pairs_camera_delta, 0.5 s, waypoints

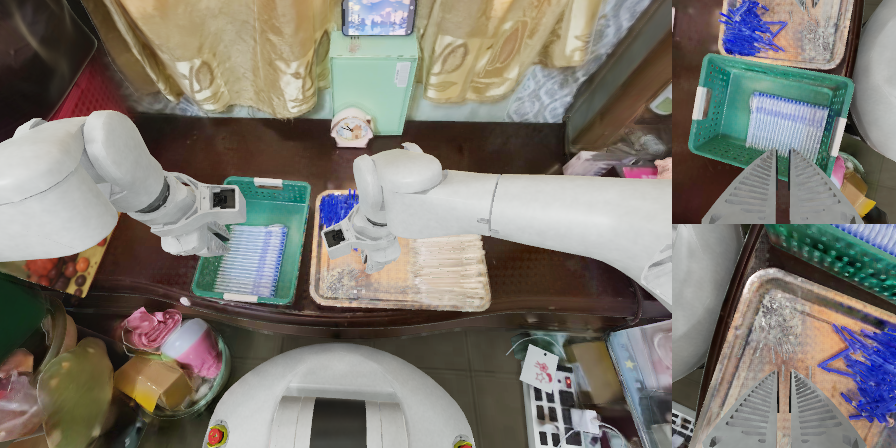R 73 89 725, 2 45 89, -32 -84 43, 14. L -216 37 626, 5 31 95, 11 94 -32, 15. Camera 722, -2 -46 -89

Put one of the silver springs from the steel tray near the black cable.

R: position x=+2 y=+11 z=+20 rotation rx=-0.1 ry=+0.3 rz=+0.3 grip=-1 | L: position x=+0 y=+0 z=+0 rotation rx=+0.0 ry=+0.0 rz=+0.1 grip=-1
